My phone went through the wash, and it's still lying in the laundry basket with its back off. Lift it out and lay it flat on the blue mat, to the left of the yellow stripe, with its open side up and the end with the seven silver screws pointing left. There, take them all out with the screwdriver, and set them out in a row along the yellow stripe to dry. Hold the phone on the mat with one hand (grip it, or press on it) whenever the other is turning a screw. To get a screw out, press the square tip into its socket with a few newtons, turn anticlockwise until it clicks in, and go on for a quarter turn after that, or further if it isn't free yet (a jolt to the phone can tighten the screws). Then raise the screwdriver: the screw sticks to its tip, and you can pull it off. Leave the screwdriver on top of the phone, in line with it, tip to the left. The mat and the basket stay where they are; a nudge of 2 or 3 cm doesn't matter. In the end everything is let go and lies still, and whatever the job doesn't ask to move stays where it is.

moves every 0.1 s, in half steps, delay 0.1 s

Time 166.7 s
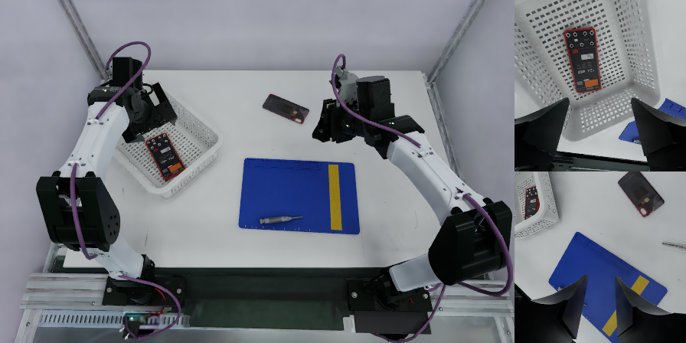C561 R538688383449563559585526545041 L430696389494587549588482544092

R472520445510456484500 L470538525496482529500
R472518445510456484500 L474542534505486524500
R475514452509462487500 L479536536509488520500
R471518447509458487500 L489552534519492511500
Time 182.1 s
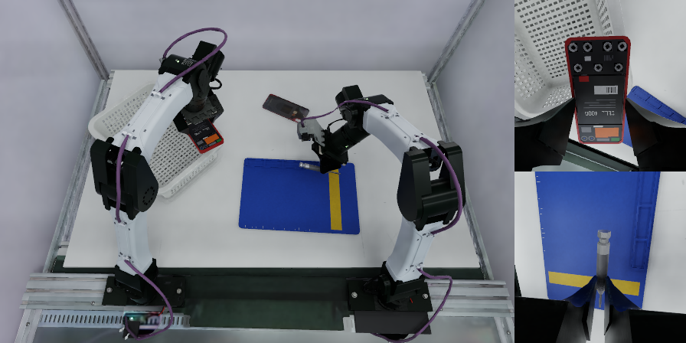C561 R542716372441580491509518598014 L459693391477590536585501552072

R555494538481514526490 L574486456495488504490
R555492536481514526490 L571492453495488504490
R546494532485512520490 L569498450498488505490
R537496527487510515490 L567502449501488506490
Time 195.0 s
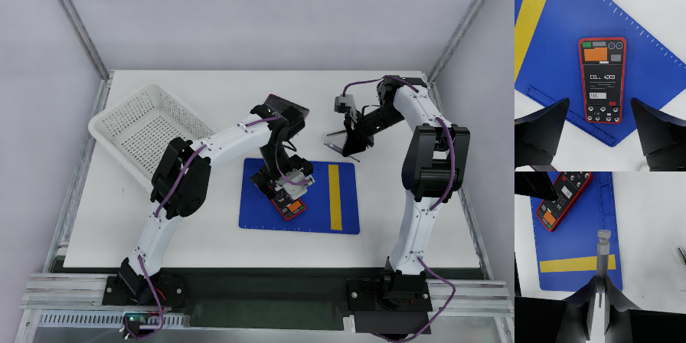C561 R558716385428569493521532592014 L517721358532587463417507445091

L495570509490498511500
L495576503489498514500
L492574497489500514500
L495562498490500511500
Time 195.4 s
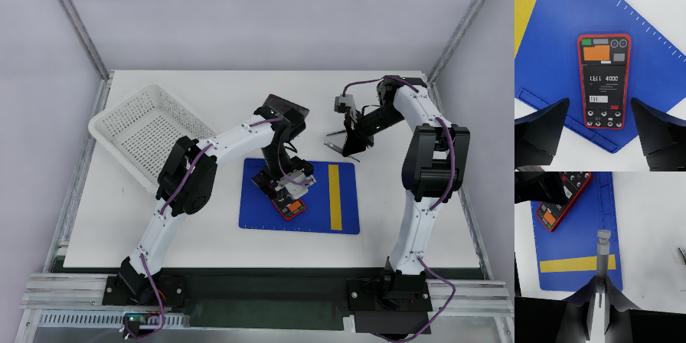C561 R558716385428569493521532592014 L517727359530587461417504444091

L497554499494500510500
L496546497494500507500
L496540495494500507500
L493536494494500507495
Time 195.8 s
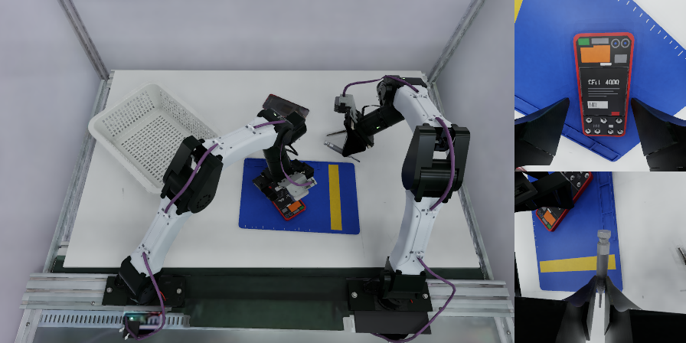C561 R558716385428569493521532592014 L518730359528587459417501444091

L492536493494500507495
L492534493494500507489
L492534493494500507492
L492534493494500507475
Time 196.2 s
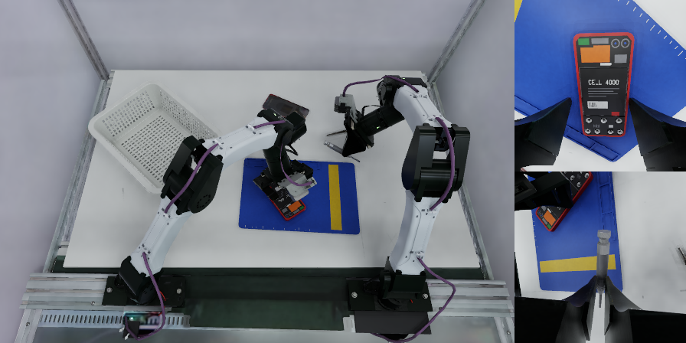C561 R558716385428569493521532592014 L518730359528587459417501444082

L492532493494500507480
L492532493494500507486
L492532493494500507500
L492514493497500504500
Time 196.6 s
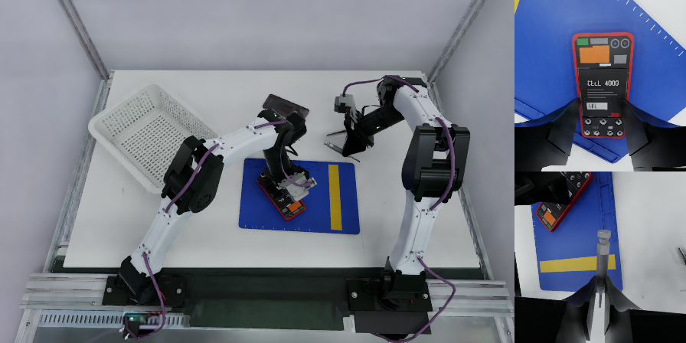C561 R558716385428569493521532592014 L517731359528587459417501444060

L492500493499500503500
L499496494499488498500
L507492497499476494500
L507492497499464494500
L508492498500458496500
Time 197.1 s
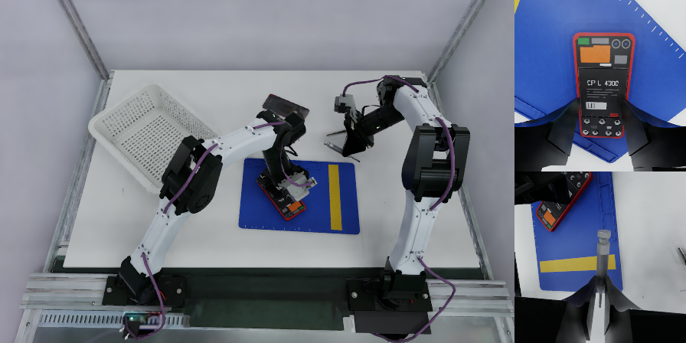C561 R558716385428569493521532592014 L517731359530587461420501441060

L510492498498456496500
L512490497500456496500
L509492500501456497500
L504492505504456498500
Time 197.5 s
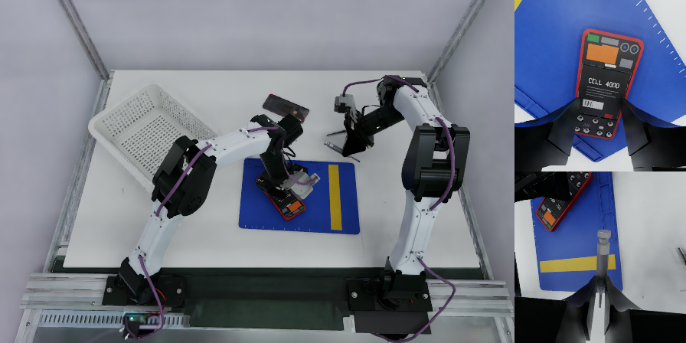C561 R558716385428569493521532592014 L517731359537587467432501426060

L504492505504454498500
L504490503503454496500
L504490500503454496500
L505490497501454497500
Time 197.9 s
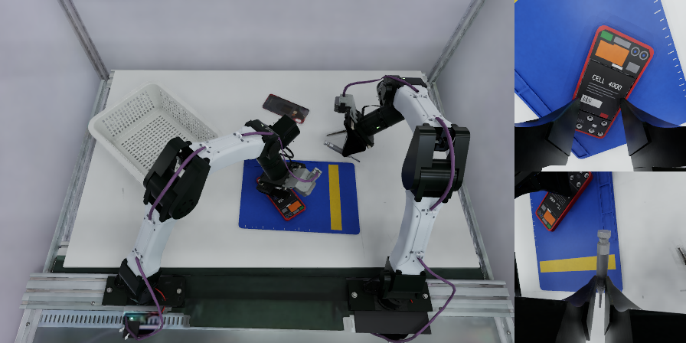C561 R558716385428569493521532592014 L516731360543587476449502414060

L507490497501456497500
L508488494501456497500
L507488492500456496500
L507486492500456496500
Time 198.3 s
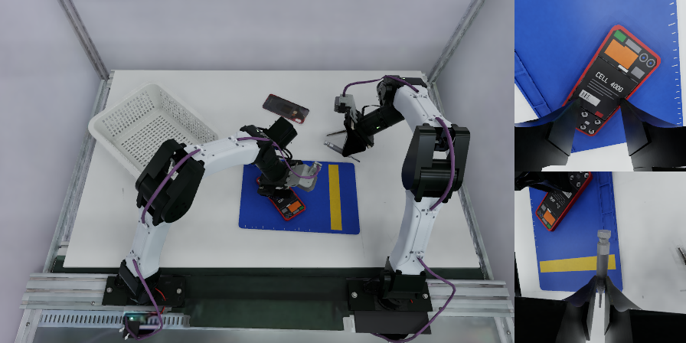C561 R558716385428569493521532592014 L516731360546587485467501406060

L509486491500456496500
L510486493502456495500
L510486493502460495500
L510488493502464495500
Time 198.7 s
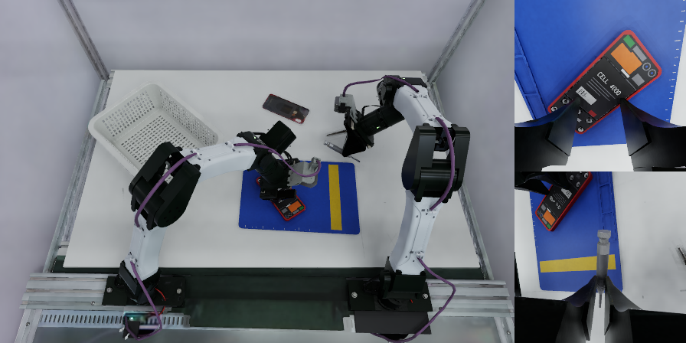C561 R558716385428569493521532592014 L515731359548587493486500401060

L508500494501478497500
L507512492500488500500
L507514492498498501500
L507514492497502499500
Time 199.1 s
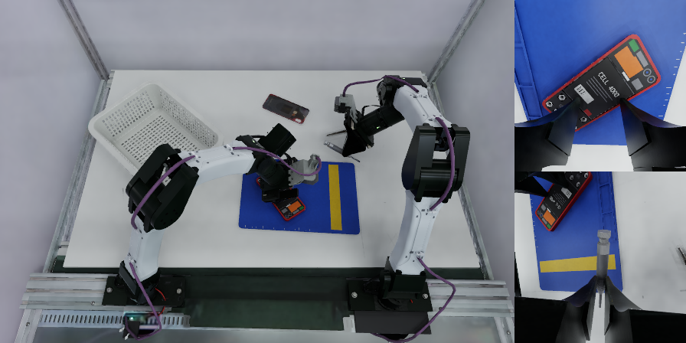C561 R558716385428569493521532592014 L515731359548587498497499400060

L507518492496502502500
L507524492
L507524492
L507524492
L509520491498504501532
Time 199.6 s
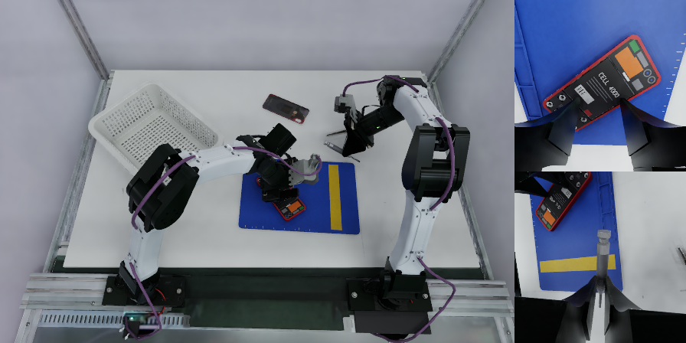C561 R558716385428569493521532592014 L515731359548588498497499400060

L512518492497504499532
L514510496499502498524
L510504493499502498500
L510492493501502497500
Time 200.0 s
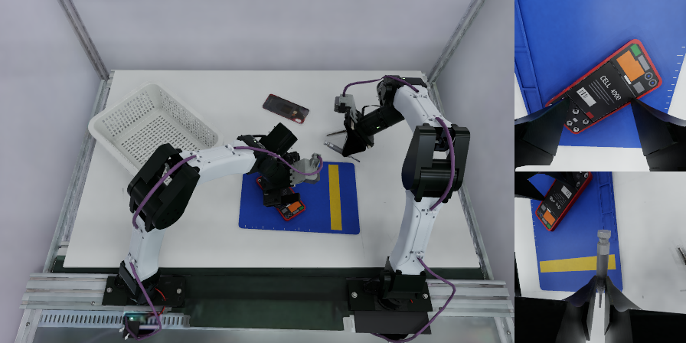C561 R558716385428569493521532592014 L516731359549587498497500400091

L513478494504504494500
L510464493506502493500
L507448492508502489500
L507448492508502489500
L507450492508502489500
L510450498508502489500
L513454500510502489500
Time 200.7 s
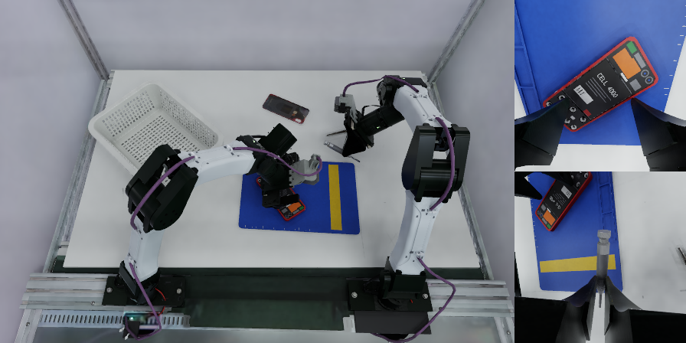C561 R558716385428569493521532592014 L516730358549587498497499400091

L513454500510502489500
L514454502510502489500
L515456504510502489500
L512466507508500489500
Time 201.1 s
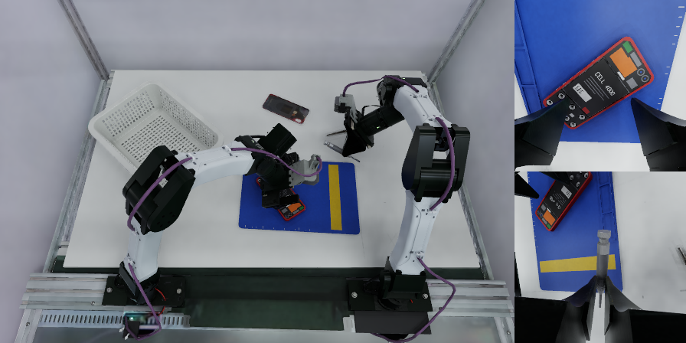C561 R558716385428569493521532592014 L516728358550587498496500400091

L508484507504500494500
L506500504
L504508503
L503508501
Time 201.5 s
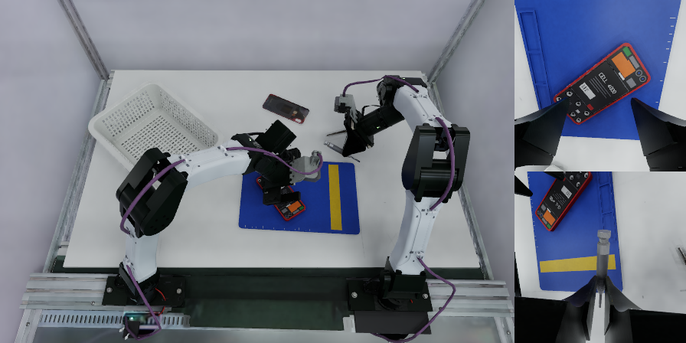C561 R558716385428569493521532592014 L517724358553585501496504400091

L503508501
L500508500
L500508500
L500508500
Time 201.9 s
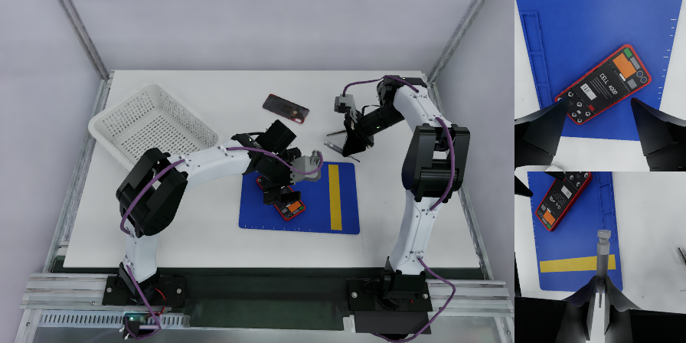C561 R558716385428569493521532592014 L517723359554584501496504400091

L499508498
L499508498
L499508498
L497508495496516502500
L496508491497534504500
L495504489499548503500
L494494492501558502500
L489488494501562502500
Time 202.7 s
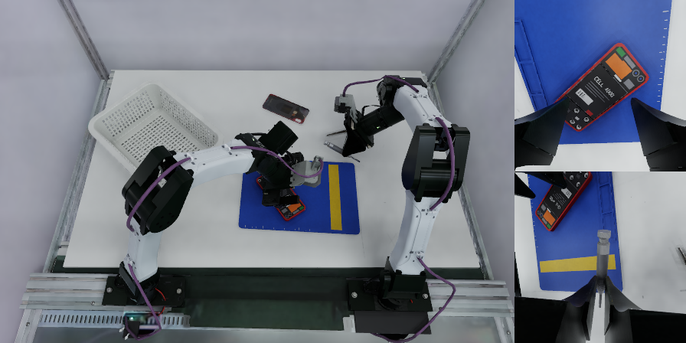C561 R558716385428569493521532592014 L518726357552585493483502401091

L486488493501564502500
L483492488499564503500
L482494484498562505500
L481494483498562505500
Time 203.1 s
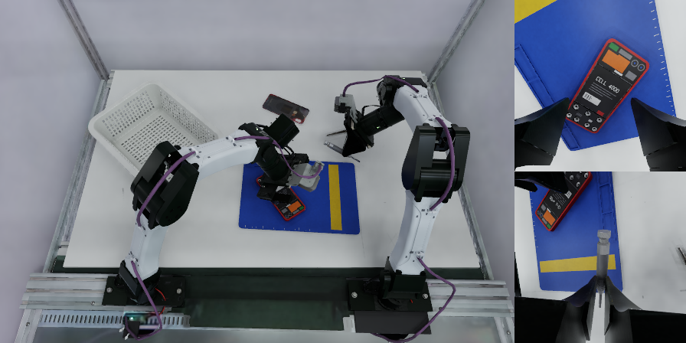C561 R558716385428569493521532592014 L518725358549585481457504410091

L481492483498562505500
L477492484498562505500
L474492483498560505500
L469496486500560509500
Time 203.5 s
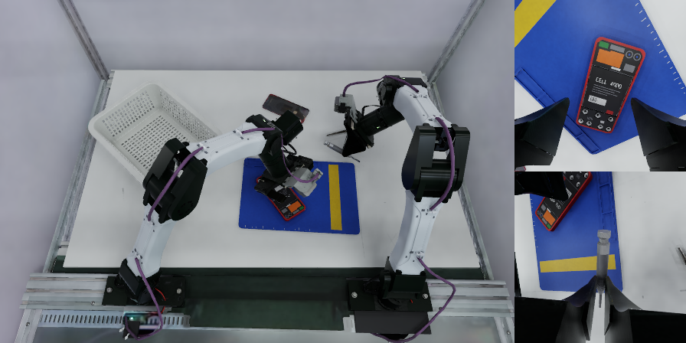C561 R558716385428569493521532592014 L519725359542586471434506425091

L464498488501560513500
L471508489497544512500
L476520491495528513500
L478530491491514513500
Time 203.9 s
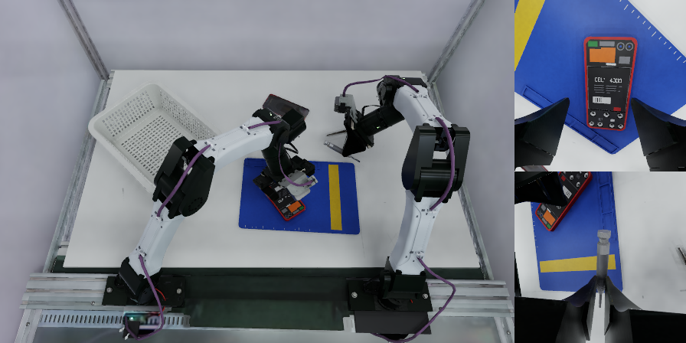C561 R558716385428569493521532592014 L519726359533587464419507442091

L481532491491508513500
L481520493492506511500
L485514496494502510500
L486508498495500509500
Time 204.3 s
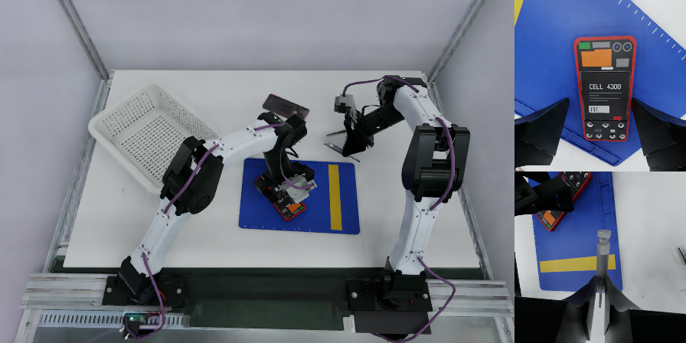C561 R558716385428569493521532592014 L518732358529587460416503445091

L488508499495500509500
L486506498495498509500
L486508498495500509500
L486512498495500509500
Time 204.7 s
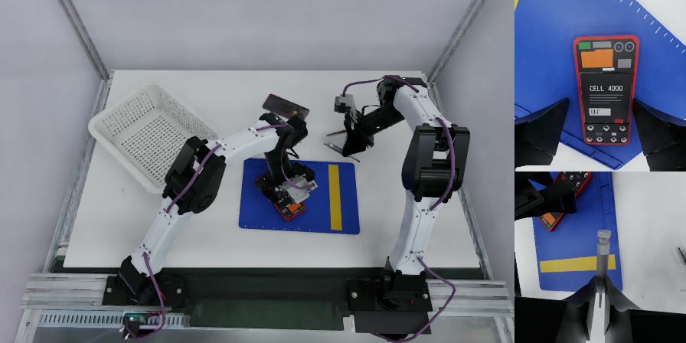C561 R558716385428569493521532592014 L519733358529587459416502445091

L486518498494500510500
L486516498495500509493
L486516498495500509493
L485514496496500506486
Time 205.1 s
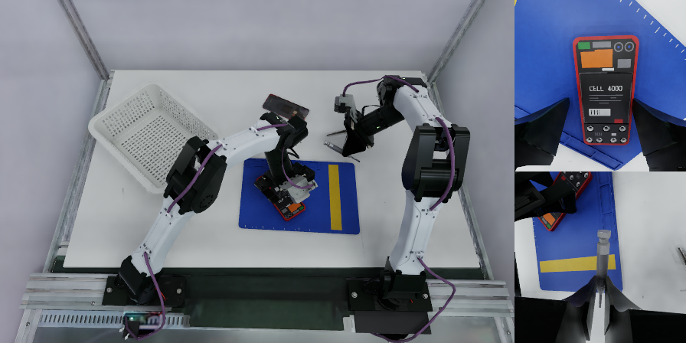C561 R558716385428569493521532592014 L518733358528587458416500445088

L487512495496500506491
L488512497496500506467
L488512497498500505473
L488512497498500505480
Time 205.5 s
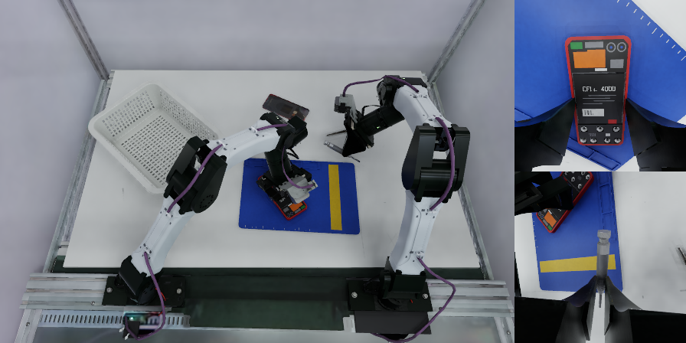C561 R558716385428569493521532592014 L518733358527586457417499445072

L488512497498500505479
L488512497498500505479
L488512497498500505490
L488512497498500505490
L488512497498500505490
L489512496
L490512498
L490512498
L490512498
L490512498
L490512498
L490512498
L490512498
L490512498
L490512498
L489500496
L489486496501500502490
L491476500504498498490
L494466501505494497490
L500464504504480494490
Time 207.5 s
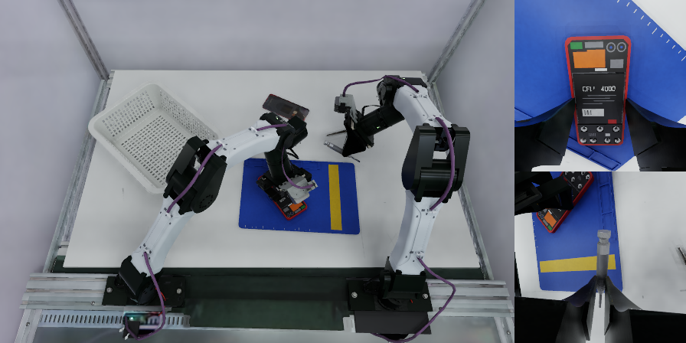C561 R558716385428569493521532592014 L518733358527586458417500445072

L504464505503468492490
L505464506501458493490
L508464507503456492490
L511466510504454494490
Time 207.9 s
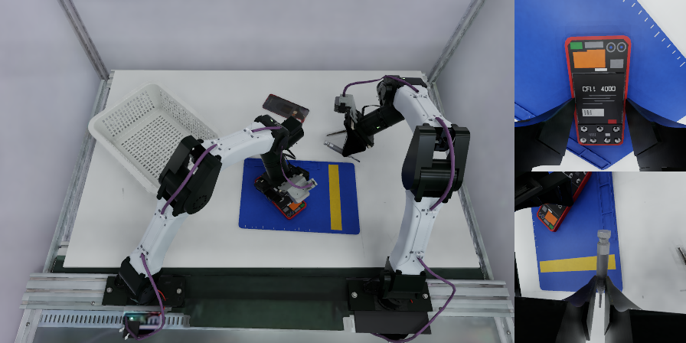C561 R558716385428569493521532592014 L517733358532587462424500435072

L511466510506454495490
L513466509509454496490
L511468510509454496490
L510466513509452496490
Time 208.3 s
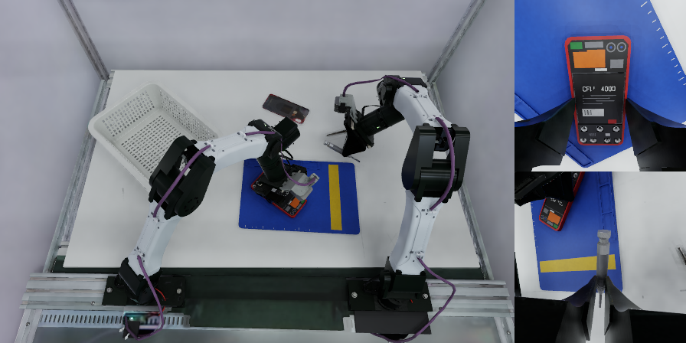C561 R558716385428569493521532592014 L516733358539587469439499421072

L512466512508452494490
L515466513508452494490
L517466512508452494490
L519466511508452494490
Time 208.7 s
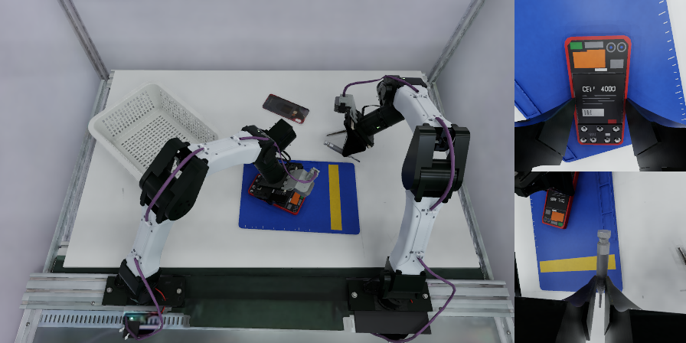C561 R558716385428569493521532592014 L515733358544587478457499410072

L516466510508452494490
L516466510507452492490
L515464513507452492490
L517466512509454491490
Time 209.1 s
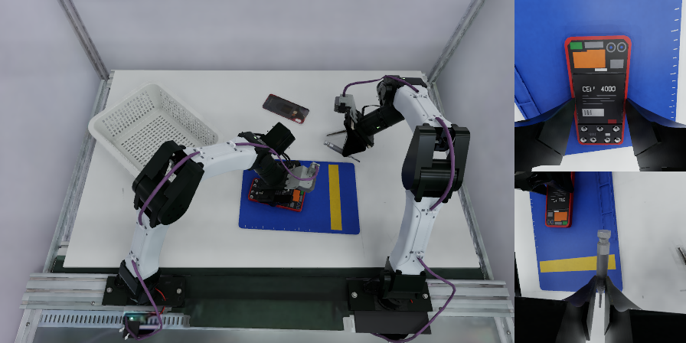C561 R558716385428569493521532592014 L515733358548587488477499403072

L516466510509454491490
L514478507506468495490
L515490504505482497490
L519490502504494498490
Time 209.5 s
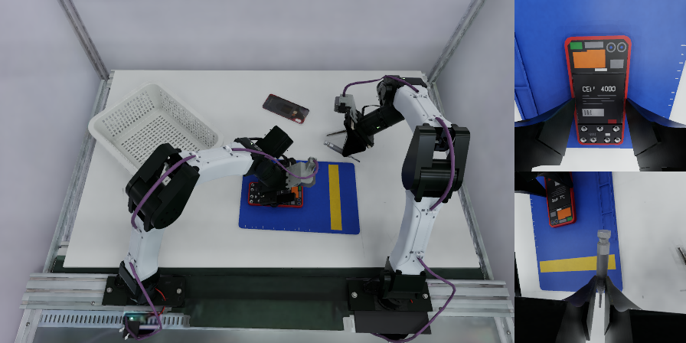C561 R558716385428569493521532592014 L514733359549587497495499400072

L517492503502498499490
L515496504
L514502502500502500490
L514508502
L514512502499502503490
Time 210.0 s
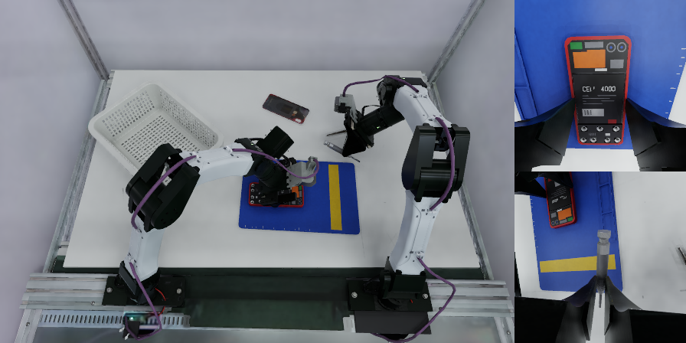C561 R558716385428569493521532592014 L515733359549587497496499400072

L513512500
L513512500
L511508499499502503521
L513506500500502500521
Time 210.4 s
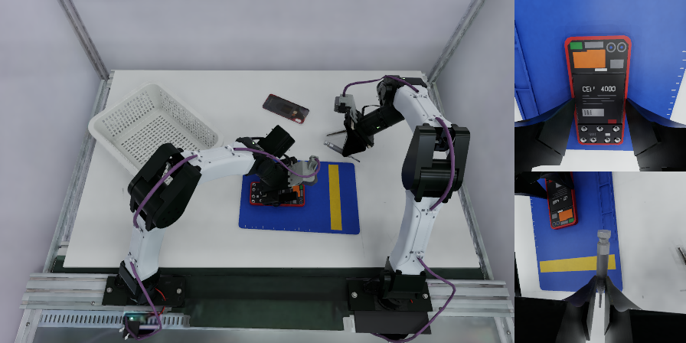C561 R558716385428569493521532592014 L515733359549587497496499400072

L516498501502502499519
L515490504504502498500
L516478506505500496500
L518466505508502494500
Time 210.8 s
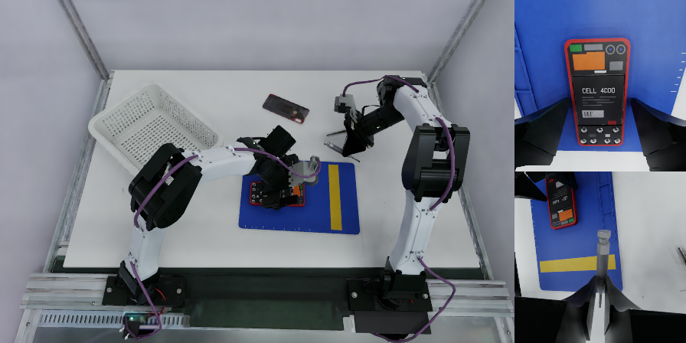C561 R558716385428569493521532592014 L516733359549587497496499400091

L515450504511500490500
L513434505512500488500
L513436505512500488500
L513436505513500490500
L514438507513500490500
L514444507511500490500
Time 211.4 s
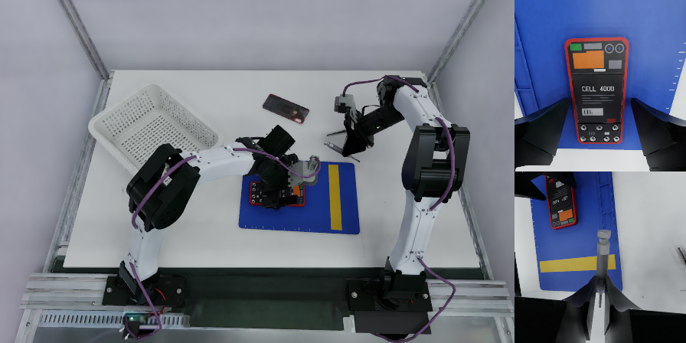C561 R558716385428569493521532592014 L516732359550587497496499400091

L514446507511500490500
L514446507511500490500
L513448505509500491500
L511462504507500492500
